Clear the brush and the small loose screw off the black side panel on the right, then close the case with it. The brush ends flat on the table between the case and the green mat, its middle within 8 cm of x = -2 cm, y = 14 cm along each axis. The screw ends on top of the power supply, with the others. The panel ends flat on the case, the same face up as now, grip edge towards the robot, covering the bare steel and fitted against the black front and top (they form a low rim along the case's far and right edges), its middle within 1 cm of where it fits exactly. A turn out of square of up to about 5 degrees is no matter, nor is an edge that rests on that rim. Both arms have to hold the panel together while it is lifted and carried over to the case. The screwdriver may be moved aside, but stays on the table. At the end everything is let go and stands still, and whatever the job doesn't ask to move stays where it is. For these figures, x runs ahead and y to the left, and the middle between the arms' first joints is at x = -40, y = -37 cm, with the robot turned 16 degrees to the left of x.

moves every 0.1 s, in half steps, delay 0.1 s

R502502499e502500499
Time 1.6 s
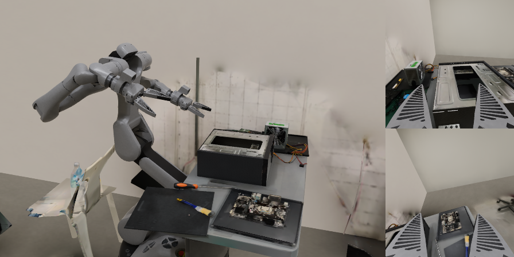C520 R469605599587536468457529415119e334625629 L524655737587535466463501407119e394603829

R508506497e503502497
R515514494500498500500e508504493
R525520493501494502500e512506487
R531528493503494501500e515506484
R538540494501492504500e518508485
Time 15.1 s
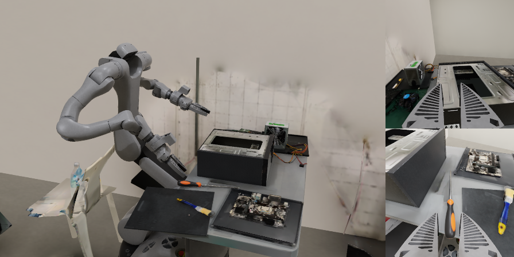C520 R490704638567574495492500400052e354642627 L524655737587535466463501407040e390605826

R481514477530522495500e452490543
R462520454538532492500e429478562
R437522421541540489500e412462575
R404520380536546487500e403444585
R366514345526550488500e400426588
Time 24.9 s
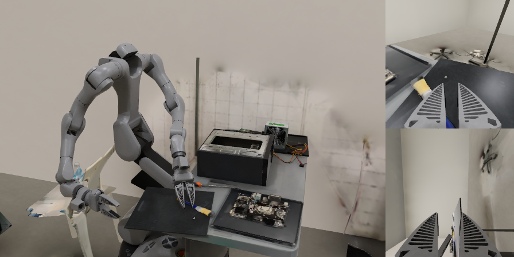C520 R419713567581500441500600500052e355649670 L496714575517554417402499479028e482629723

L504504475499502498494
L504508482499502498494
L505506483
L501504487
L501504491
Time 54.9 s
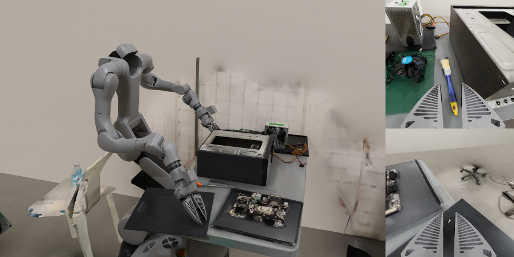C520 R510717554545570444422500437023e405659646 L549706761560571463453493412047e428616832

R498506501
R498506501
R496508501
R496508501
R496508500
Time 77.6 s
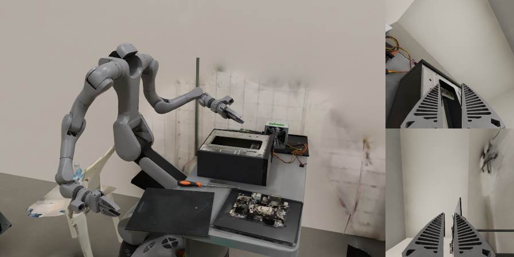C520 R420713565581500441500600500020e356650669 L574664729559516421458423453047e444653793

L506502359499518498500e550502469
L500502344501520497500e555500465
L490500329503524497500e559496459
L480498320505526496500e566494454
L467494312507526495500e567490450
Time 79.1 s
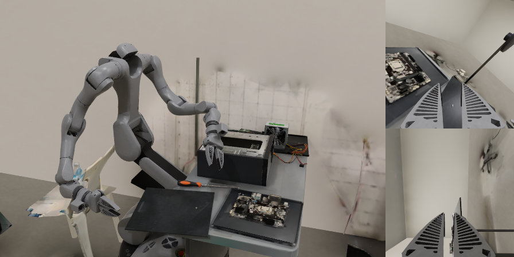C520 R420713565581500441500600500020e356650669 L524680603499543410415452478047e485640754

L435556445521520471500e528460449
L448558462521518469500e523462453
L459558475519516470500e519464459
L473556484517516472500e516466462
L484550491516514473500e513470465
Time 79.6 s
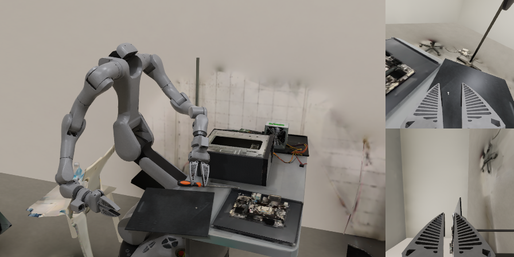C520 R420713565581500441500600500020e356650669 L506697593496560420403479488047e491632742

L490544495513510476500e511474472
L498538501509508479500e509478479
L501528502507508485500e506482483
L503518501506506487500e504488488
L504510499504502492500e502492493
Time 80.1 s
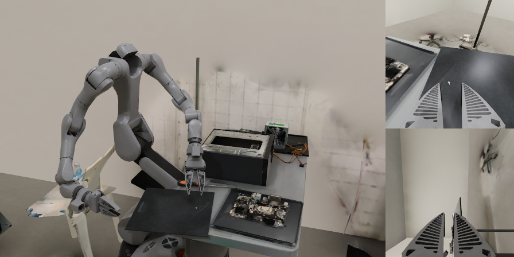C520 R420713565581500441500600500020e356650669 L504709593501569428400497496047e493626736

L504502499e501496497
hold
hold
hold
hold
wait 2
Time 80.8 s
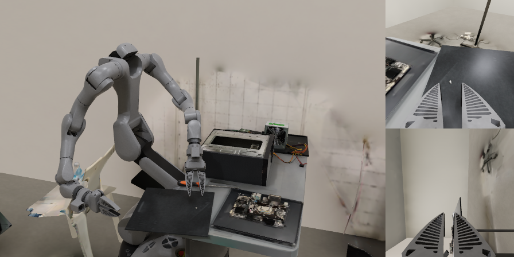C520 R420713565581500441500600500020e356650669 L504710593502570428400500497047e493625734

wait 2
L500508483500500500495
L501516468500500500495
L500512470499502498492
L502508476499502498492
L502510478499500498492
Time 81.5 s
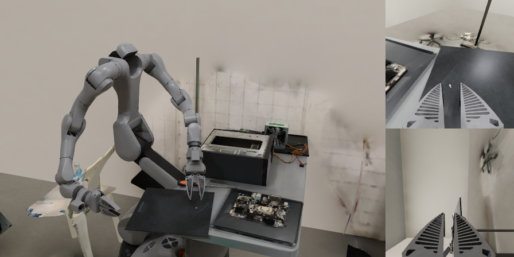C520 R420713565581500441500600500020e356650669 L504712589502570428400499497037e491623729

L503510480499500498493
L501508485
L501504491
L500506494
L502508493
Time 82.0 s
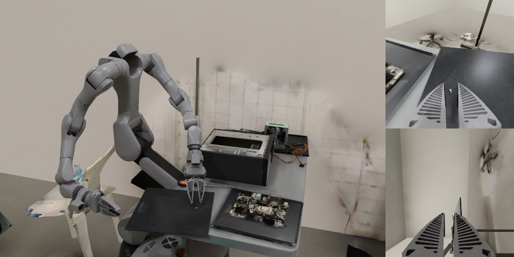C520 R420713565581500441500600500020e356650669 L505714585502569428400500496028e489622724

L502510493
L501508491
L500508494
L500504496
hold
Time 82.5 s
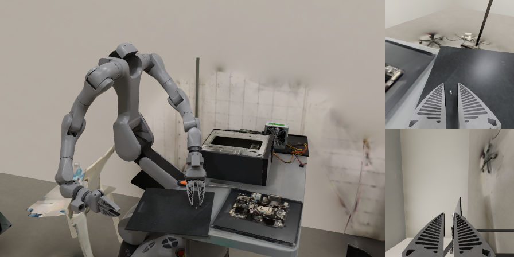C520 R420713565581500441500600500020e356650669 L505716583502569428400500496028e488621721

hold
hold
hold
hold
hold
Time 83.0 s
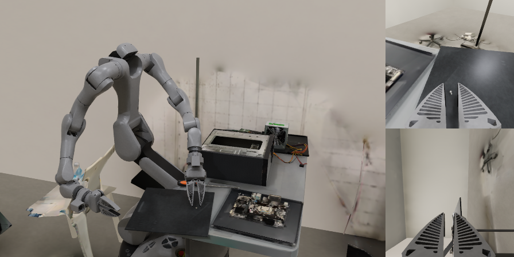C520 R420713565581500441500600500020e356650669 L505716583502569428400500497028e487620720

L501506502500500500495
L501510502500500500495
L498512501500500500494
L496510501501500502495
L496508501
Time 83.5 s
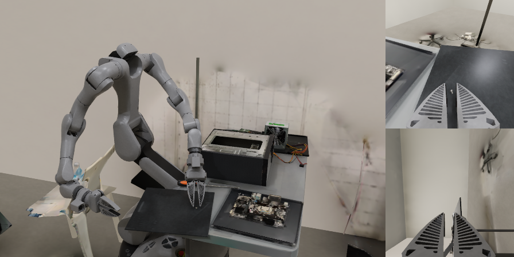C520 R420713565581500441500600500020e356650669 L505718583503569428400500497020e487620720

L500508500
L499506498
L500504500
L499504503
L499506503
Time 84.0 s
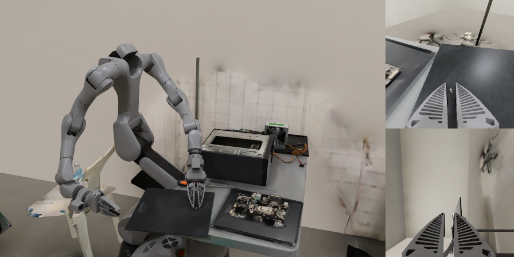C520 R420713565581500441500600500020e356650669 L505719583502569428400500497019e486620719

L499506503502500499495
L499504503502500499495
L500504504502500499494
L500504504500500500495
L499504503500500500495
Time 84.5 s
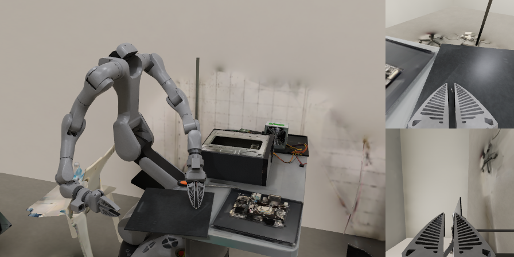C520 R420713565581500441500600500020e356650669 L505719583502569428400500497011e486620719

L499504503500500500495
L498504501500500500495
L498504501500500500495
L499504503500500500495
L499502503500500500495
L499504503502500499507e503494497
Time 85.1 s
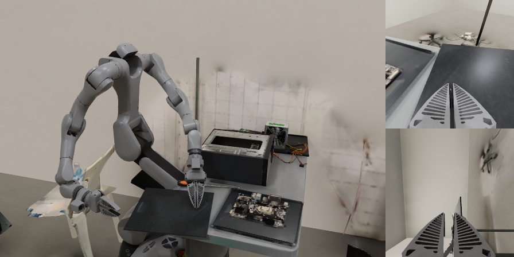C520 R420713565581500441500600500020e356650669 L505719583502569428400500497005e486620719

L499504503e503494497
hold
L501502504
L501502504
L501502504
L501502504
L501502504
L501502504
L501502504
L501502504
L501502504
L501502504
L501492504
L501482504
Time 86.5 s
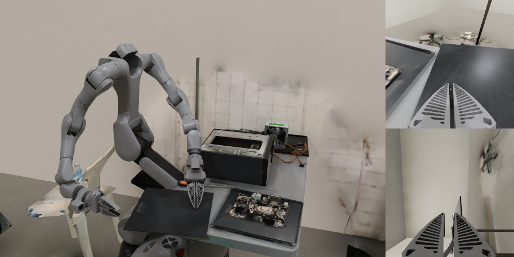C520 R420713565581500441500600500020e356650669 L505719583503569428400501497005e487619719

L502450499
L502418495
L502404495
L503406497
L503442497
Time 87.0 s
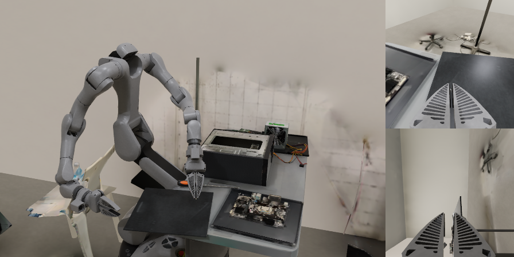C520 R420713565581500441500600500020e356650669 L504705584503570429400501497005e492618724

L503476497
L501492497
L499490496
L500494496
L501496497
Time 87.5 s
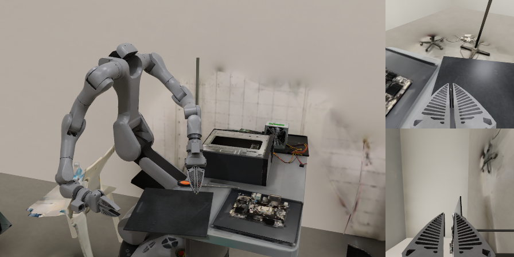C520 R420713565581500441500600500020e356650669 L505700583503570429400501497005e494616726

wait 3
L541500523503496501500e515488512
L641494589513486501500e551450539
L761466670523470500500e585402573
L703466628518476496500e559424555
L722420652515472494500e555404569
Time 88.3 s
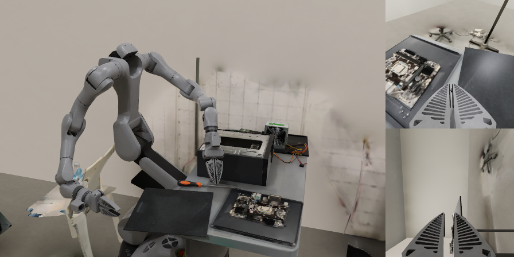C520 R420713565581500441500600500020e356650669 L534696602509576436401499485005e503605734

L742366701512462504500e559370597
L691388649506470500500e538404573
L642390625502474499500e519418563
L593408602500480504500e511432553
L571436565501488497500e506458534
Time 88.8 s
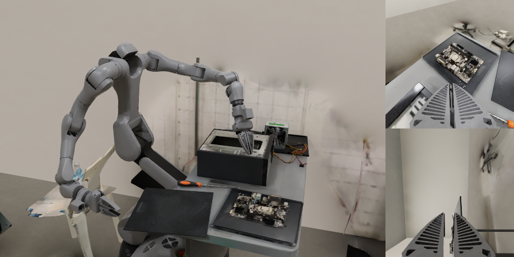C520 R420713565581500441500600500020e356650669 L575671637521580444407498462005e513585750

L518486521
L503502508
L504504505
L504502505
L504502505
